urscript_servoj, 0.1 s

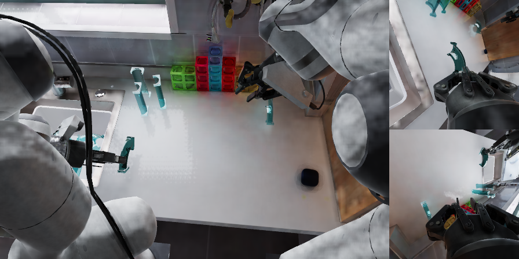R joints 19 -2 -11 -139 48 131 -18, 469 -53 401, 0 57 -82, 18 81 57, 39. L joints 25 8 20 -156 -54 117 -79, 291 303 283, 23 -76 -61, -30 -65 70, 6. Camera -106 -12 1117, 53 11 -84, 10 -99 -6
servoj([0.3333, -0.0338, -0.1912, -2.4250, 0.8317, 2.2938, -0.3061]) # right
rq_move(142) # right
servoj([0.4440, 0.1310, 0.3447, -2.7151, -0.9389, 2.0333, -1.3794]) # left
rq_move(239) # left

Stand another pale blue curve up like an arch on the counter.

servoj([0.4399, 0.1314, 0.3392, -2.7178, -0.9562, 2.0363, -1.3796]) # left
rq_move(254) # left
